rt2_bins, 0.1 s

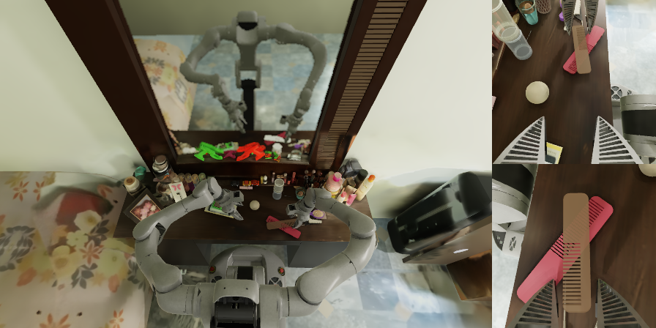R 468 -282 26, -3 20 -98, 99 15 0, 58. L 475 21 149, 2 -41 -91, -100 -5 0, 71. Camera -91 -46 1468, 56 3 -83, 2 -100 -2

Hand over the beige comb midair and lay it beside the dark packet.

0 128 128 128 128 128 128 129 128 128 128 128 128 128 103
